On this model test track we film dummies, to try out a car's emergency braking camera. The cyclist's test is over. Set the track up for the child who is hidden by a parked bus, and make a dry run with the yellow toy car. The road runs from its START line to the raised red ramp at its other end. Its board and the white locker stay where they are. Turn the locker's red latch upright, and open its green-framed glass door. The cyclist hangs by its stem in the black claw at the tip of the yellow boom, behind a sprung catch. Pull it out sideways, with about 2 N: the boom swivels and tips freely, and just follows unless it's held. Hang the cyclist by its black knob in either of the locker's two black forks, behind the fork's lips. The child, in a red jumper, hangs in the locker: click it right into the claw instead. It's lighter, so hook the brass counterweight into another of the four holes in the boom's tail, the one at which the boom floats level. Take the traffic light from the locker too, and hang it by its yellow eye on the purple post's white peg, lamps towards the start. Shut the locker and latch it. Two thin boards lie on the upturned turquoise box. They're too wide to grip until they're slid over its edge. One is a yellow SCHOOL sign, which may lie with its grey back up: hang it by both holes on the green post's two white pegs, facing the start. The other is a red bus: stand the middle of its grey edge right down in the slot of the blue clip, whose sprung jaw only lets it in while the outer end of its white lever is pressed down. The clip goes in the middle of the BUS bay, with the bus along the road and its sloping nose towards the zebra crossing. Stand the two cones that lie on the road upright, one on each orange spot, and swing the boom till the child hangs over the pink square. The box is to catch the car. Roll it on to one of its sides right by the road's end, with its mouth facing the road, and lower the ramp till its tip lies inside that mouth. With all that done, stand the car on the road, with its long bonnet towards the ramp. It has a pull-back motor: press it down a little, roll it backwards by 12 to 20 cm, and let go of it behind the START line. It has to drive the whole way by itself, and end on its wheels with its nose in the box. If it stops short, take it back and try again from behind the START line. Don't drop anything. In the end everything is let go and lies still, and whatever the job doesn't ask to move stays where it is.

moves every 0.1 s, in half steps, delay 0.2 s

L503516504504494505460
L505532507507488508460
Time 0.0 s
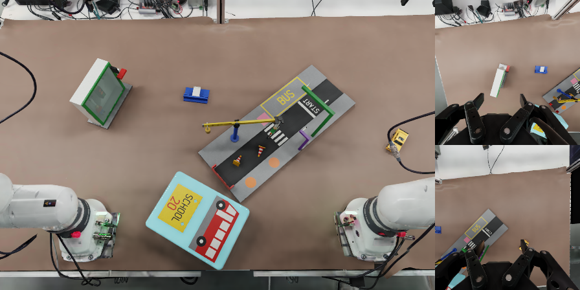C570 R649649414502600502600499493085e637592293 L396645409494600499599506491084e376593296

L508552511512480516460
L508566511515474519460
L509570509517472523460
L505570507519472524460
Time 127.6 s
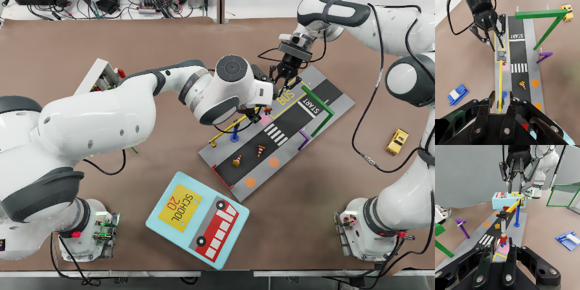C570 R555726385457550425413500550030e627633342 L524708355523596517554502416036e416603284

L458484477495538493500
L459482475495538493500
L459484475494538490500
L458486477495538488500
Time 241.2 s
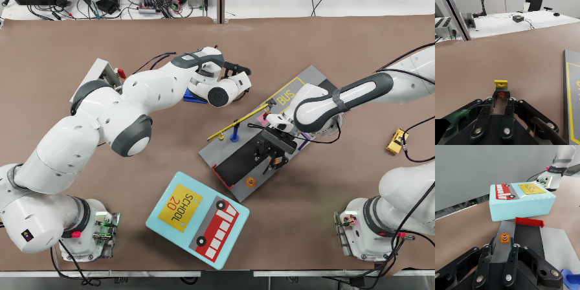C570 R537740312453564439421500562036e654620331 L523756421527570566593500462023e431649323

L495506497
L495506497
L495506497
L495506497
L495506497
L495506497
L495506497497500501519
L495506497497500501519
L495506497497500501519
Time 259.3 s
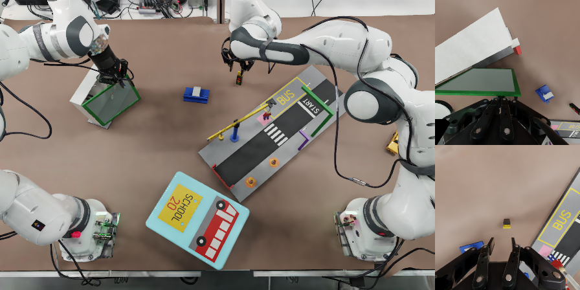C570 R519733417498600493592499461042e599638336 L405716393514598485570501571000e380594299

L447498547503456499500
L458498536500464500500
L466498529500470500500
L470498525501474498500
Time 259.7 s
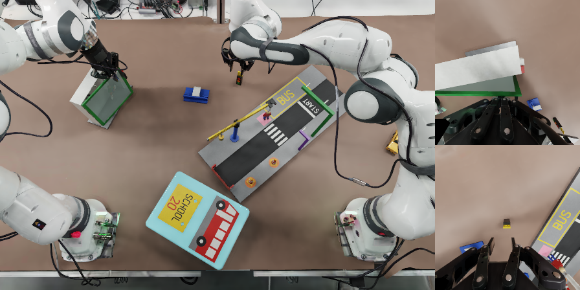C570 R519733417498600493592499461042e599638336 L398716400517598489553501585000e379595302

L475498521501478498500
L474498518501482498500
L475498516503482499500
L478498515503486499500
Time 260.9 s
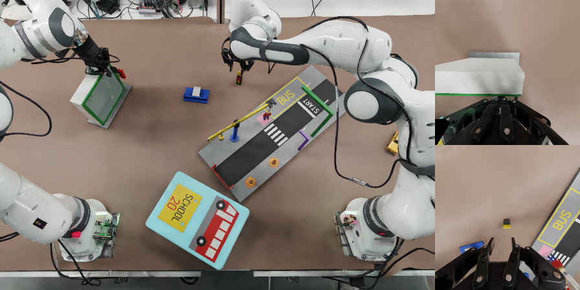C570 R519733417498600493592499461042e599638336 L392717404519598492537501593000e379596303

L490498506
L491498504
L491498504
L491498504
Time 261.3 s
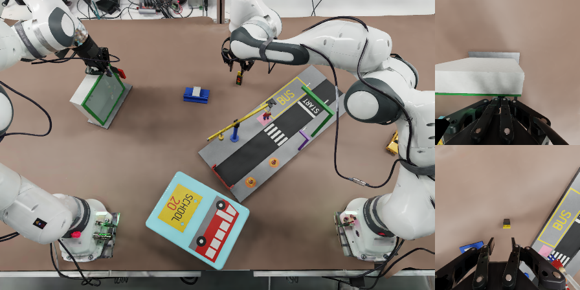C570 R519733417498600493592499461042e599638336 L392716404519598492536501593000e379596304

L491498504
L491498504
L492500502
L496502500
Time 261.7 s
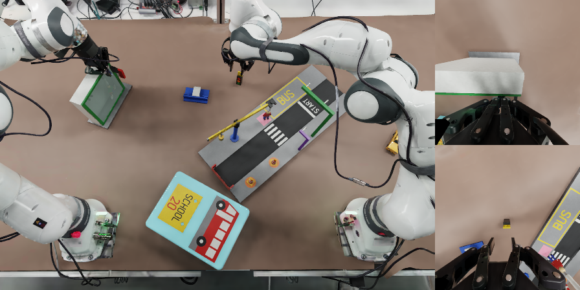C570 R519733417498600493592499461042e599638336 L391716405520598492535500594000e379596304

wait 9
L512496495
L524490490
L532488488
L544470483
L555452478
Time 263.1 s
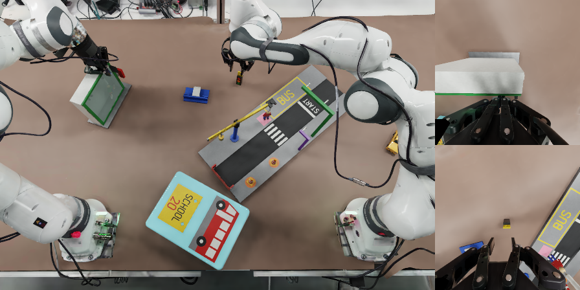C570 R519733417498600493592499461042e599638336 L391716405519598492535501594000e379596303

L554452477
L546456475
L536464472
L528470470
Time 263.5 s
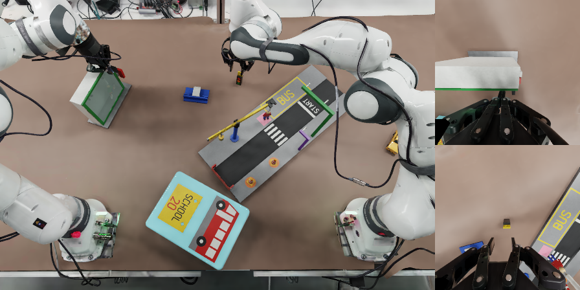C570 R519733417498600493592499461042e599638336 L394714406518598493535500594000e379596303

L528474470
L526474469
L524476472
L520482477
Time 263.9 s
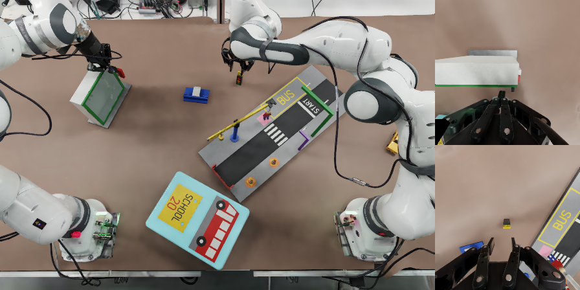C570 R519733417498600493592499461042e599638336 L395712405518598493535500594000e379595301

L510492482
L502502488
L497506494
L496506500
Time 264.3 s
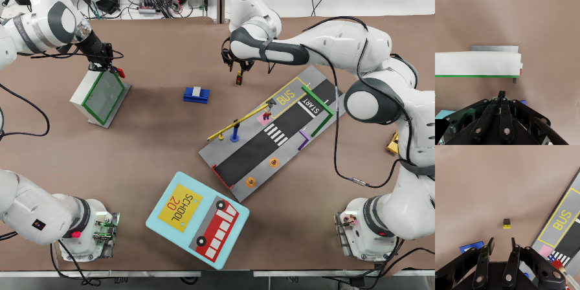C570 R519733417498600493592499461042e599638336 L398709402520598492536501593000e378594299

L496504507
L497502510
L497502510
L497502510
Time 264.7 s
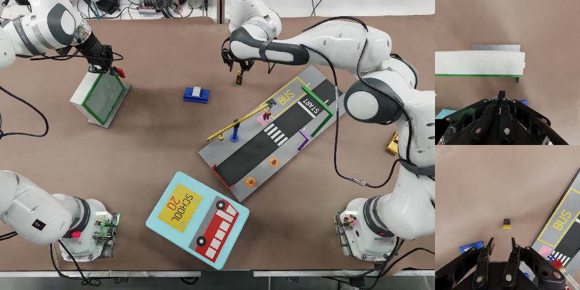C570 R519733417498600493592499461042e599638336 L398710401520598492535501594000e377594298

L498502508
L500502509
L499502506
L500502504
L500502504
L500502504
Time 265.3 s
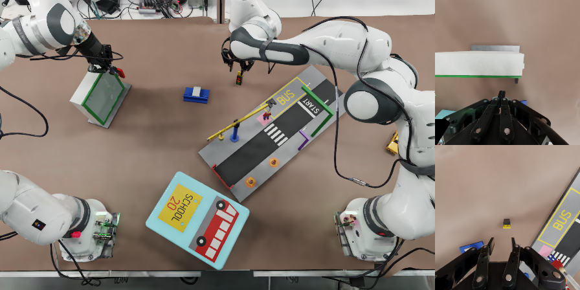C570 R519733417498600493592499461042e599638336 L398710402519598492535500594000e377594298

L500502504
L500502504
L500502504
L500502504
L500502504
L501502503
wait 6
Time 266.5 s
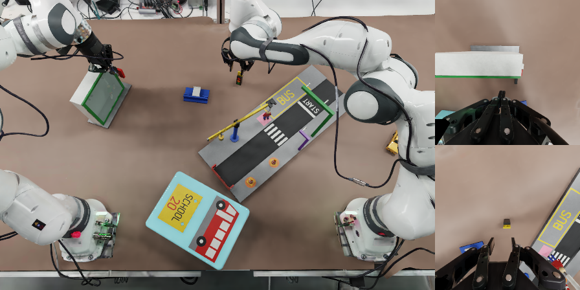C570 R519733417498600493592499461042e599638336 L398710402519598492535501594000e378594299

L502498505503496506500
L503496511504494514500
L507494517507488524500
L512492520507484529500
L514490524510482533500
L514490524509480534500
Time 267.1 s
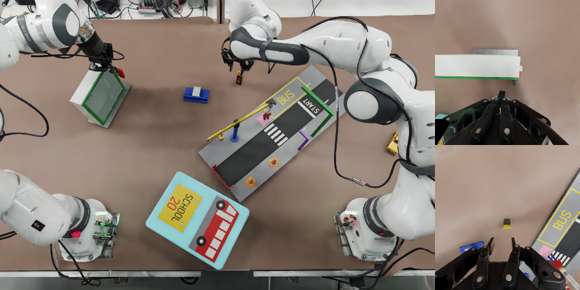C570 R519733417498600493592499461042e599638336 L398709405507600496532502595000e379594299

L512492527509480537500
L511494531509480537500
L509498530508480536500
L508500527508480536500
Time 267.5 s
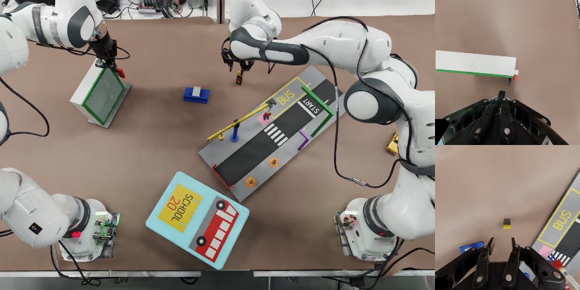C570 R519733417498600493592499461042e599638336 L399708408490599501525502597000e382595299

L504504525505480537500
L505506523503480536500
L503508524503480536500
L502510526503480536500
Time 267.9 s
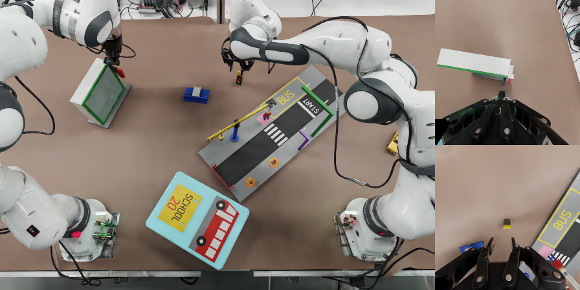C570 R519733417498600493592499461042e599638336 L401708412472596504518501598000e388597303

L502512526503480536500
L502514526503480536500
L502518526502480538500
L504522527501480539500
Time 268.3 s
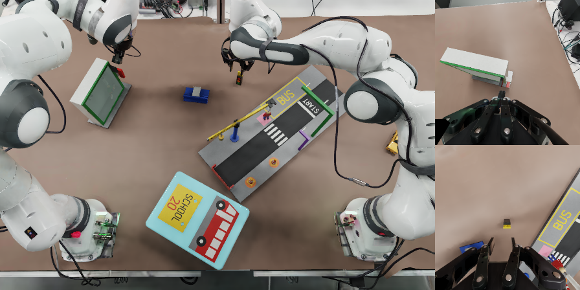C570 R519733417498600493592499461042e599638336 L402710415456590503510502599000e396602308

L503528529502480542500
L503532531501480544500
L504534534501480544500
L503530531503480540500
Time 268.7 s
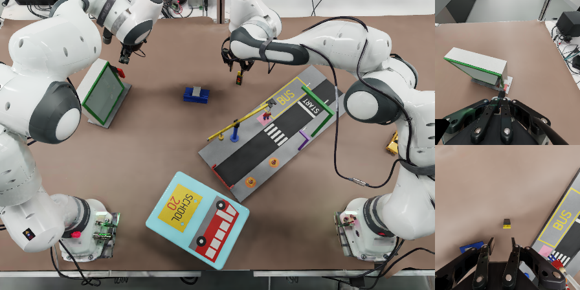C570 R519733417498600493592499461042e599638336 L403713418440580499502503600000e407611314

L501522528503484531500
L499516522504486527500
L497510519502488522500
L497506514502488522500
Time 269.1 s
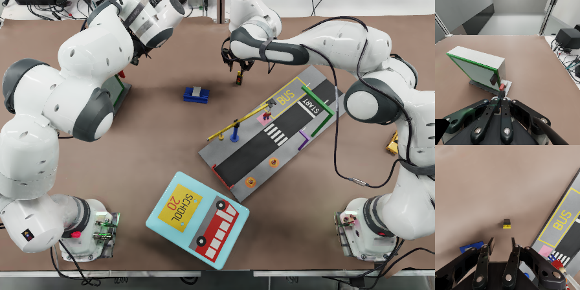C570 R519733417498600493592499461042e599638336 L405719422427568495495502600000e416623321

L496506511501488519500
L496508511501488519500
L496512511501488519500
L494512511502488517500
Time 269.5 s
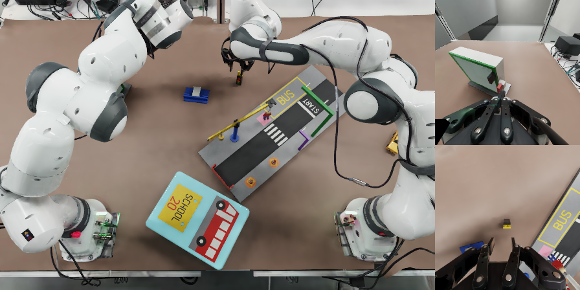C570 R519733417498600493592499461042e599638336 L405720424422561492492502600000e420632324

L493510508503490511500
L493506505502492505500
L490500501501494503500
L489496499500494500500
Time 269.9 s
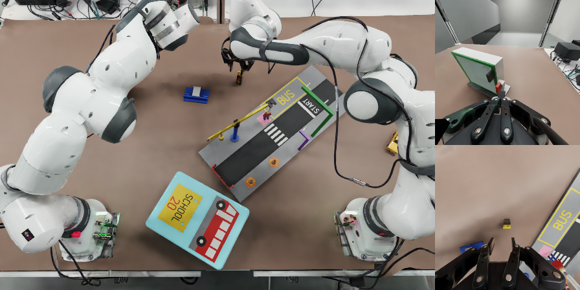C570 R519733417498600493592499461042e599638336 L406722425418556492490500599000e422638327

L488496498500494500500
L490500497500494500500
L493502496
L499504497
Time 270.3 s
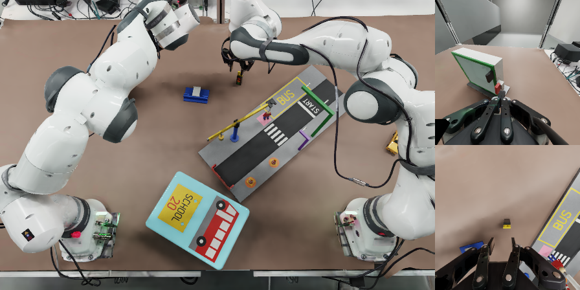C570 R519733417498600493592499461042e599638336 L404721425417556490488500599000e422639327

L505506496
L506506497
L505504498
hold
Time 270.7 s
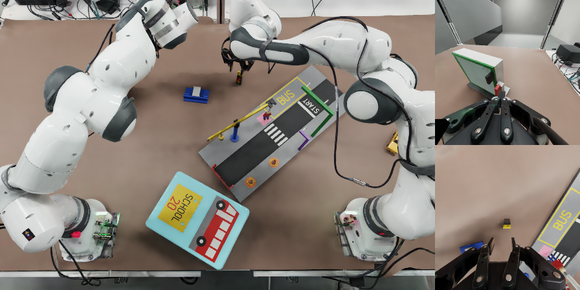C570 R519733417498600493592499461042e599638336 L404721425418556489487500599000e422639328

hold
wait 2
L482512499
L465522497
L447534496500498500500
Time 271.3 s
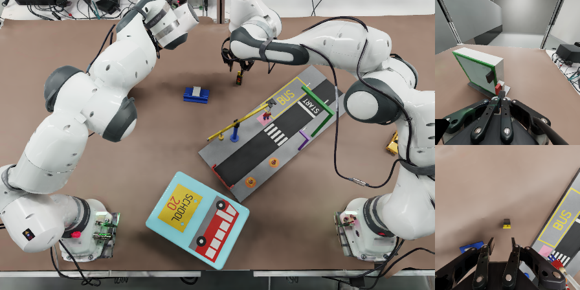C570 R519733417498600493592499461042e599638336 L404721425418556489487500599000e422639328

L437542495
L450532496
L460522490501500498500
L468514483
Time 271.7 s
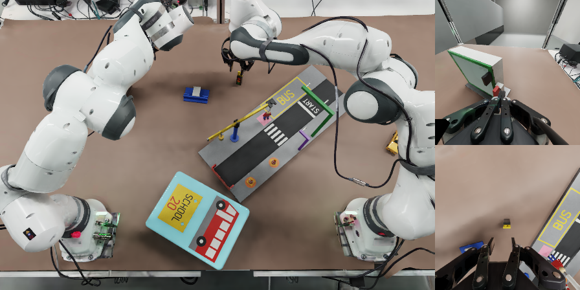C570 R519733417498600493592499461042e599638336 L398726425418555487485501599000e421640329

L478506477
L482500470
L485496465
L486492458
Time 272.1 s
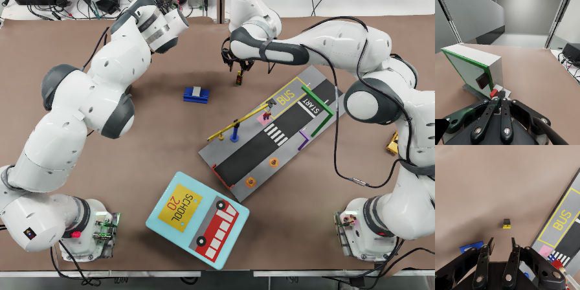C570 R519733417498600493592499461042e599638336 L394729424418555486484501599000e420639329

L490490465
L490492465
L487496466
L486498467
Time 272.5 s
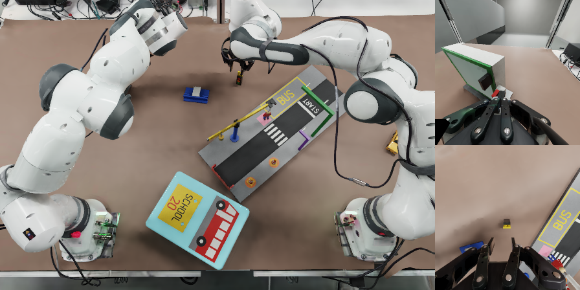C570 R519733417498600493592499461042e599638336 L393729422418555486484501599000e420637328

L488502468
L488506468
L486508467
L485508469
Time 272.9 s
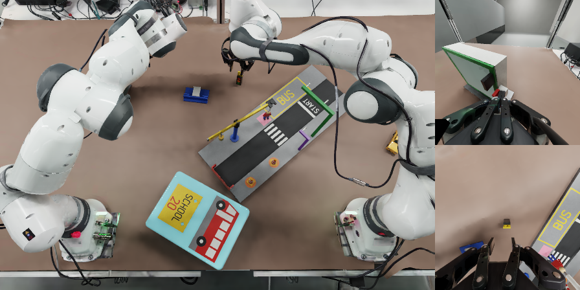C570 R519733417498600493592499461042e599638336 L393730421418555487484500599000e420636327

L485506469
L482506470
L482506470
L482506470
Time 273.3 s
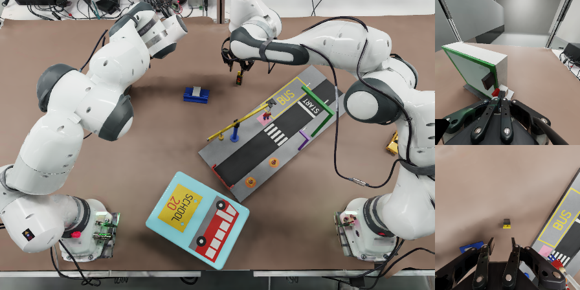C570 R519733417498600493592499461042e599638336 L394730421418555487485500599000e421635326

L482504470
L482504470
L482504470
L481504472
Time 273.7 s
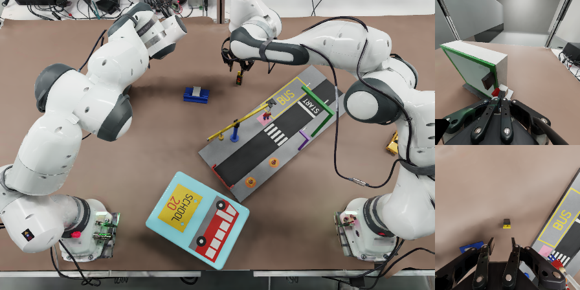C570 R519733417498600493592499461042e599638336 L394730420419557489486498599000e421633325

L482508474495498504500
L485510481
L490510493
L496508500
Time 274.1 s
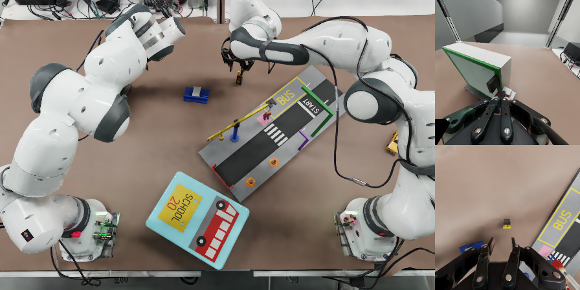C570 R519733417498600493592499461042e599638336 L392730417418556488486500599000e420631324

L496508503
L496508503
L496508503
L496508503
L496508503
L496508503
L496508503
L496508503
L496508503
L505494503
L513478505
L530470507
L544466510
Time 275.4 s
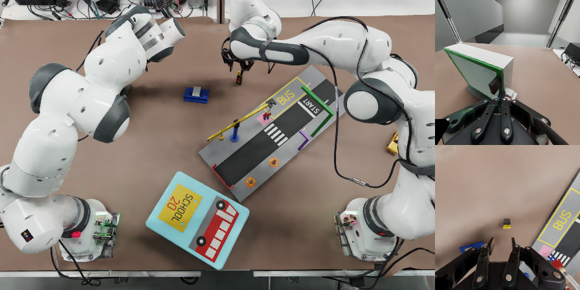C570 R519733417498600493592499461042e599638336 L392730416418556488485500599000e420631323

L555462516
L558464518
L552470517
L546482516
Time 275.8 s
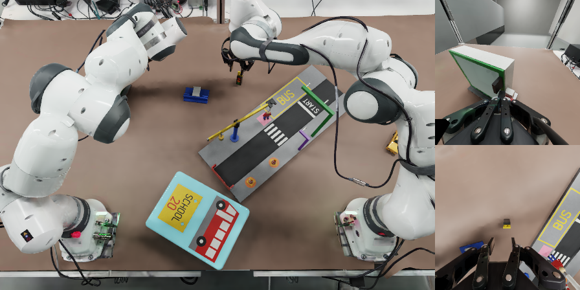C570 R519733417498600493592499461042e599638336 L395727416417555487485500599000e421631323

L542492516
L542498516
L542500516
L544500515
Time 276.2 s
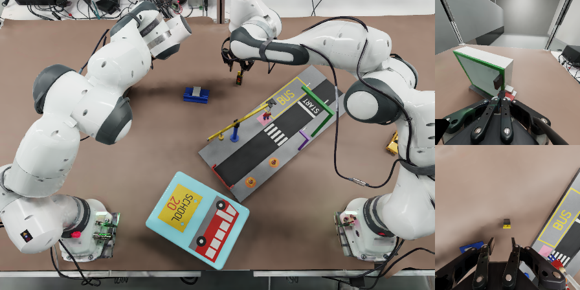C570 R519733417498600493592499461042e599638336 L398726417417554488486499599000e422632323

L542498516
L538494514498498495500
L532492513498498495500
L528490511498498495500
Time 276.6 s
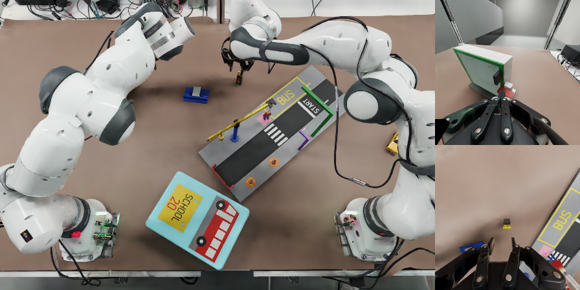C570 R519733417498600493592499461042e599638336 L400727418416554488486499599000e423635324

L527490510499498493500
L525488509499498493500
L521488511
L515490510
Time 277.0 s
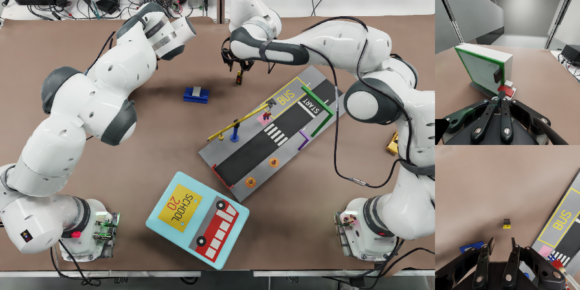C570 R519733417498600493592499461042e599638336 L402727418417555487484499599000e423636324

L509496509
L503500506
hold
hold
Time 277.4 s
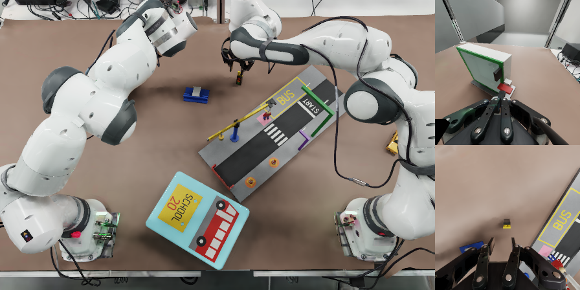C570 R519733417498600493592499461042e599638336 L404726419418556487485500599000e423636325

hold
hold
L499496497
L499496497
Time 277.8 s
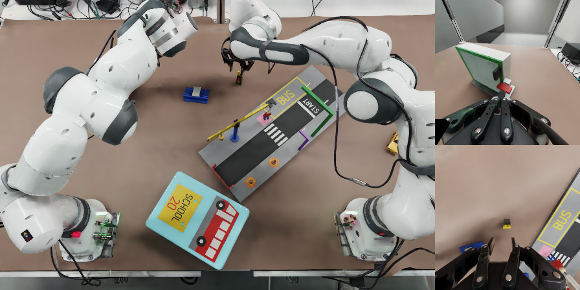C570 R519733418498600493592499461042e599639336 L403726419418556487485500599000e423637325

L499496497
L499496497
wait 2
R515518515
R530534528
R532554529
R525564525
R513554518
R503546511
R498536508
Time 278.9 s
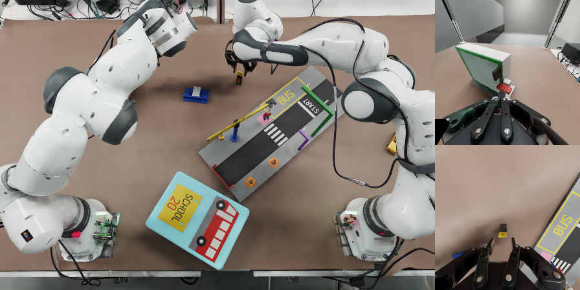C570 R524741420499600492592498461042e599642337 L404726419418556487485500599000e423637325

R498528508
R498522508
R500520509
R500520509 L497502496
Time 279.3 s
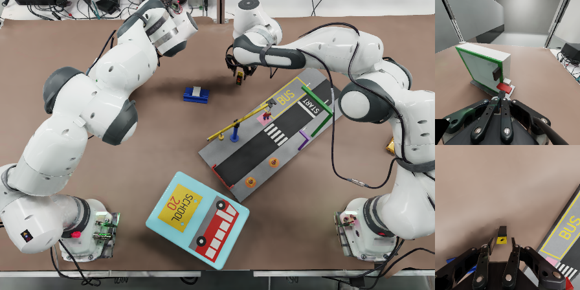C570 R523746420498600491592498461042e599645338 L404726419418556488485500599000e423637325

R500516509 L497502496
R500518509 L497502496
R500520509
R501518510
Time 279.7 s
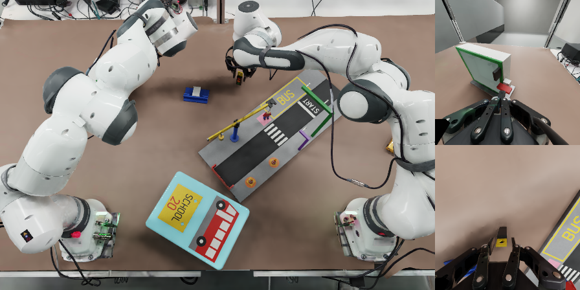C570 R523749420498600491592498461042e599646339 L404726419418556487485500599000e423637325

R501514510
R501508510
R500504509
R500502509
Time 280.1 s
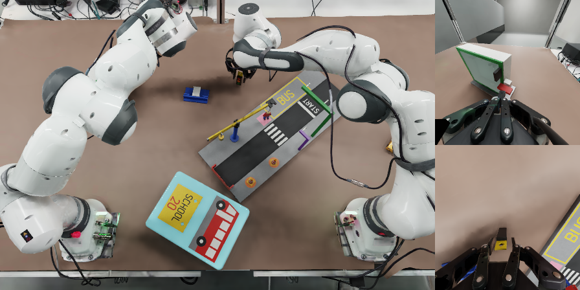C570 R523751420498600491592498461042e599647339 L403726419418556487485500599000e423636325

R501502507
R502502505
hold
hold
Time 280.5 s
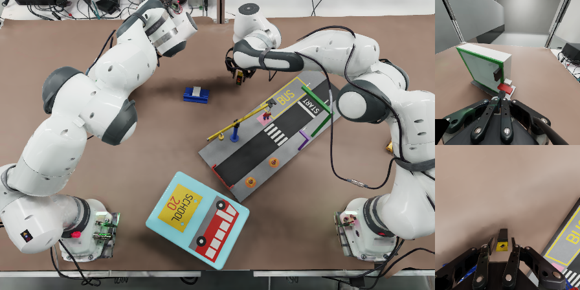C570 R523751421498600493592499461042e599647339 L403726419418556487485500599000e423636325

hold
hold
hold
R503500499500502500460
R501500498500502500460
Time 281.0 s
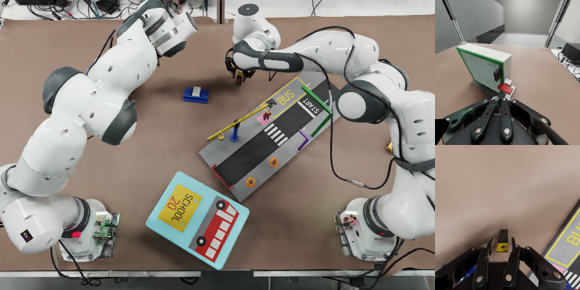C570 R523751421498600493592499462042e599647339 L403726419418556487485500599000e423636325

R501500498500502500460
R502500496500502500474
R502500496500502500476
R502500496500502500476
